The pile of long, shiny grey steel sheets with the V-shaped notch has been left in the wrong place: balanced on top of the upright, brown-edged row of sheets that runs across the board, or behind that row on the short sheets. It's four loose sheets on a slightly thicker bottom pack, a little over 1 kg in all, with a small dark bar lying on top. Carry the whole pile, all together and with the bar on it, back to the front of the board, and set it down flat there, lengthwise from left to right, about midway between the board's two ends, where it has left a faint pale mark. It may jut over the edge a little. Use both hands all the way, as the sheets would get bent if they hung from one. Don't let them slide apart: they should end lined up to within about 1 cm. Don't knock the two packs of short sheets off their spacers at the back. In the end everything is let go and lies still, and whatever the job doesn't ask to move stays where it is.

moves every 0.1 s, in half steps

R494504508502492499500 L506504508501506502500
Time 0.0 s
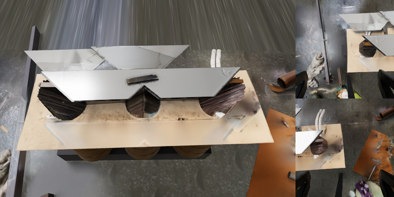C562 R592566305501589545600499499098 L411564304498588547600501503098

R487508516500486497500 L511508517501514502500
R467520538503464495500 L529520538504534505500
R447530558505444493500 L549530558506552508500
R424544574508424491500 L575544578509572511500
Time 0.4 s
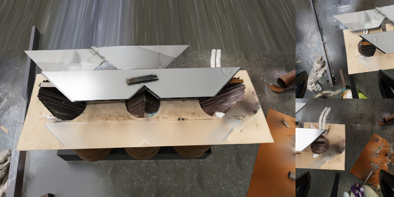C562 R588570310497590544599496515098 L415568308502589546599504488098

R407546585512410490500 L590548589515584511500
R393548584519402489500 L602548587520592512500
R388546581522398489500 L606548583525594511500
R380548569526398491500 L614546574527596511500
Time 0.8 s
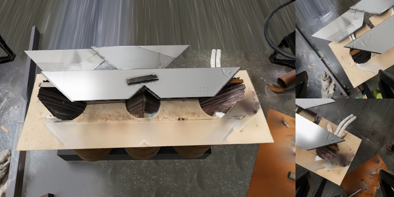C562 R573580321482589542581489557098 L430579319517588545584511447098

R376546564529398491500 L622546568530596511500
R371550551530396493500 L627548555533596509500
R365548545533396496500 L631550547535596507500
R367556528530402498500 L628556528529592504500
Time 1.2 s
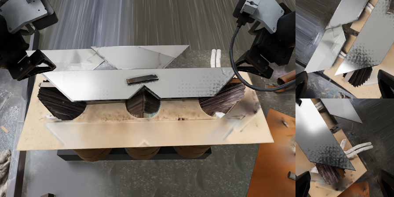C562 R557589327468587539548480585098 L446588325531585543555520419098

R368560514526408499500 L629558517527586504500
R381564492514422501500 L615566495516574500500
R393566478504436502500 L604570478504562499500
R418562467497454503500 L580564467496544498500
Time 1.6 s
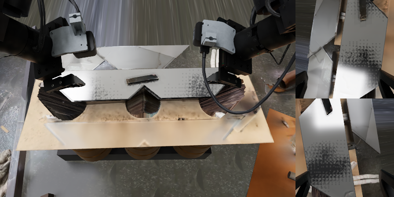C562 R538602326456586527508474596098 L465601323543584532518526405098

R435556463490466503500 L563556463492532499500
R453540469490478503500 L544540468492522496500
R464528475491484505500 L532528476492516496500
R475518482494490505500 L523518486493510495500
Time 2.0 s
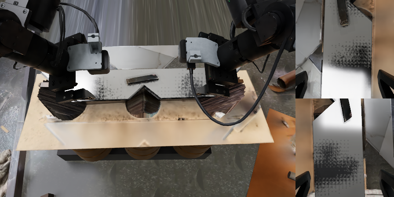C562 R532607322455587520498477597098 L470607319544586525509523403098

R480512485494492505500 L518512490496508495500
R483508489494494505500 L516508492496508495500
R483506489494494505500 L514508491496508495500
R484506490494494505500 L514506491496508495500
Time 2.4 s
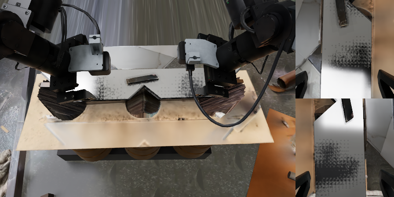C562 R532608322455587520498477597098 L471607319544586524508523403098

R484506490494494505500 L514506491496506495500
R487506490494494505500 L512506493496506495500
R491502492497496505500 L509504495496504495500
R495498494 L505502496
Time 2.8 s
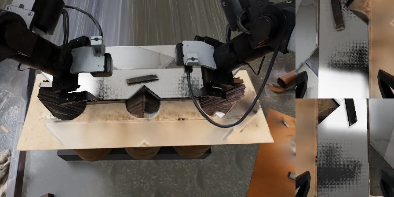C562 R530609321453587517496479598098 L472608318547586522506522403098

R497498497
hold
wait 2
R501506502499500498500 L498506504
R501512504497500497500 L498514507497498503500
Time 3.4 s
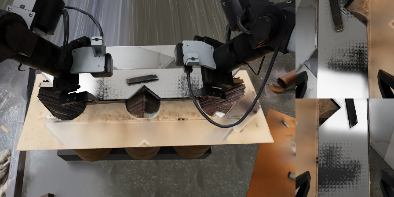C562 R530609321452586516496479598098 L473608318547585521505521402098

R501522504495500497500 L498524507493498504500
R501526504492500496500 L498528507491498505500
R501524504495500497500 L499522508493498504500
R501518504495500497500 L499514508
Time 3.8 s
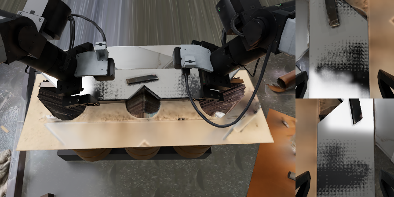C562 R530613321453588513495483598098 L473614318546587516505516401098

R501514504 L499510508497498503500
R501514504496502498500 L499506508
R501508507 L498504510
R501504510 L499498511
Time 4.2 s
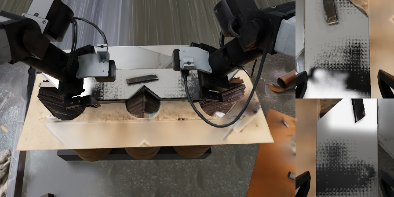C562 R530615321454588511495485599098 L473615318545588515505514401098

R500500513 L499496517
R500498518 L498494520
R500494518 L498492520
R500490518 L501488520
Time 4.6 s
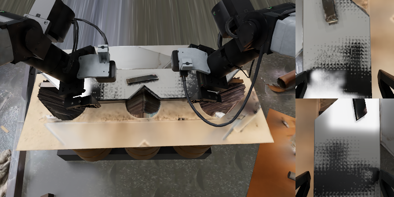C562 R530616321454588510495487599098 L473616318545588514505513401098

R500488516 L501488520
R500488516 L501488517
R502488514 L500488516
R502492512 L500488516
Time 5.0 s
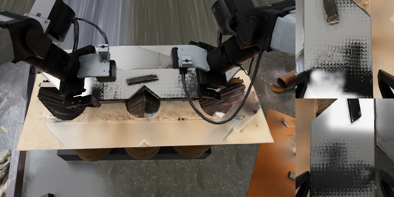C562 R529615323454588511495485599098 L473616318545588514505514401098

R504496505 L500488516
L500488513
L498490507
L495496504
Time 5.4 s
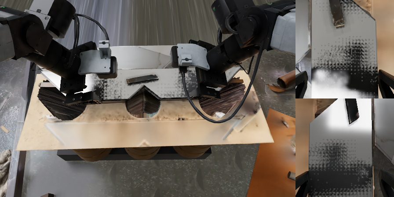C562 R529615323454588511495485599098 L474615320546588516505515401098

L496500501
L496500501
L496500501
L496500498
L496502498
L496502498
L496502498
L496502498
L497502500
R500504500 L497504500
R500506500 L500506500
R500516500496500498500 L500516500496498501500
R502526499495500497500 L499526498493498504500
R502530499492500496500 L499532498490498503500
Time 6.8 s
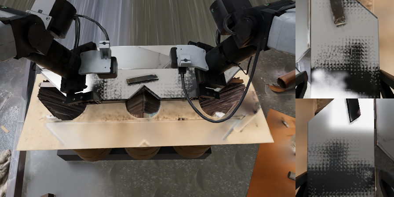C562 R529617323454588509495487599098 L473617320545588515505514401098

R502528499495500497500 L500530497490500503500
R500520500496500498500 L502520499494500502500
R500514500 L501510502
R500510500
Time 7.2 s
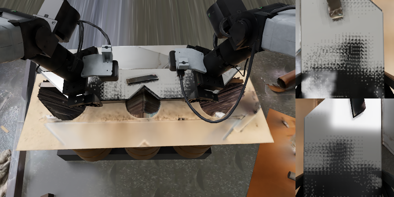C562 R529619323455589507495489599098 L473620320543589512505511401098

R500506500
R500506500499500498460 L501502502500498500460
R500506500499500498460 L501502502500500500460
R500506500499500498460 L503502500500500500460
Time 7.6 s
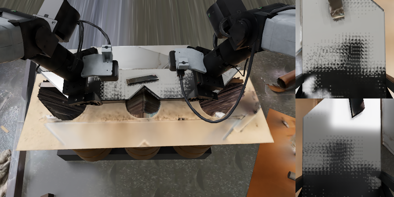C562 R529619323455589507495489599092 L473620320543589512505511401091

R500506500499500498460 L502502499500500500460
R500506500499500498460 L502502499499500498460
R500492500 L502488499
R502476499 L500474497
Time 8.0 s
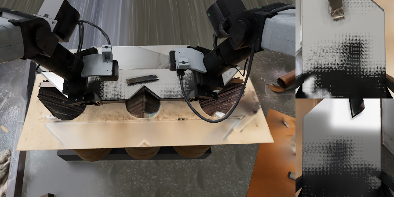C562 R529619323455589507494490599092 L473620320543589511505510401091

R500452494 L502448493
R501428489 L502424490
R503418463 L503416466
R505416438506502500490 L505416441506502498490
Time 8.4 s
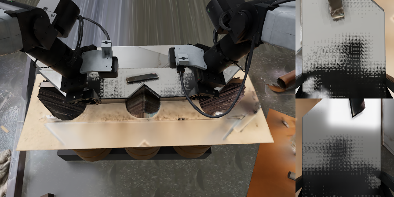C562 R529617322456590503494493600092 L473617319542590508505507400092

R509422433507504502490 L504422436507500496490
R507426415511504504490 L507428421512500495490
R504436408517504504490 L511440413518500493490
R501450423517504504490 L511452426516500492490
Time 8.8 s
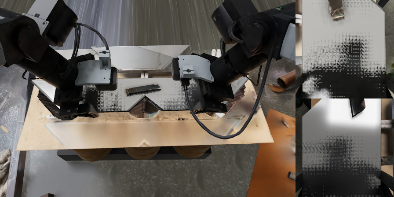C562 R530612308457590502495495600092 L474612306542591506505505400092

R500464432518504506490 L510468434518500493490
R501476439518504506490 L511480444519500492490
R501486436518504506490 L511490441519500492490
R499506452518504506490 L510510455519500492490
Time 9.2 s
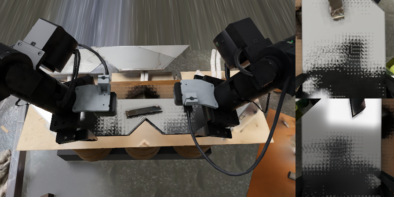C562 R530615295457590501495496600092 L474614293542591505504504400092

R499524474519504507490 L510528478521500490490
R498536491521504506490 L509538495522500492490
R496542508522504508490 L511546509524500491490
R497538518525504508490 L510542521526500491490
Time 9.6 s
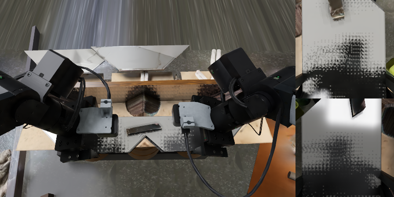C562 R530626289457590502496496600092 L474625287542591505504504400092

R498530525525502508490 L510534528525500489490
R496526527523502509490 L512530529525500489490
R496522527522502508490 L509528529524500491490
R495518525521500509490 L509524526521500490490
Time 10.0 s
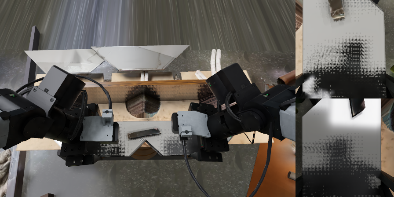C562 R530633289456590505496492600092 L474633288544590509503508400092

R495510525519500507490 L509514526519498492490
R497504521518500506490 L506508523518498493490
R499500517515500506490 L505502519515498493490
R500498513514500504490 L504502515513500494490
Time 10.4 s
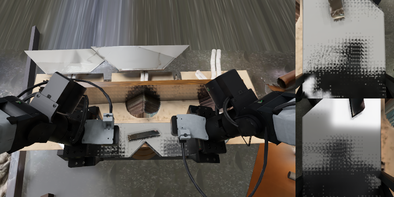C562 R530637290455589507496491599092 L474636288544589510503510401091

R503500510511500504490 L502502512510500494490
R504502507511500504490 L499504508510500494490
R505500506510500502490 L501504507509500495490
R505498506510500502490 L501500507509498495490
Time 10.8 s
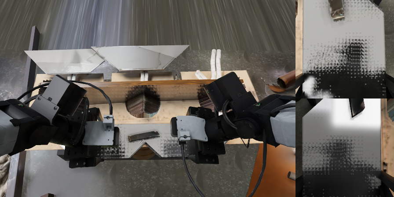C562 R530638290455589507497490599092 L474638288544589511503511401091

R505494506510500502490 L501498507507498496490
R505492506510500502490 L500496506507498496490
R505492506510500502490 L500494506507498496490
R505490506510500502490 L500494506507498496490
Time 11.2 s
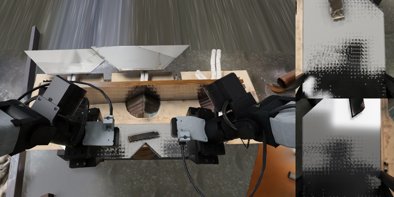C562 R530639290455589508497490599092 L474638288544589511503511401091

R505490506510500502490 L498494507507498496490
R504490507508500501490 L498492507507498496490
R504488507507500502490 L500492506506498498490
R505488506506500500490 L500490506
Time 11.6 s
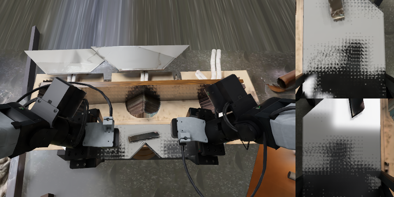C562 R530639290454589509497489599092 L475639289545588512503512401091

R504488505 L500490506
R502490506 L498492504
R503496503 L497496503
hold
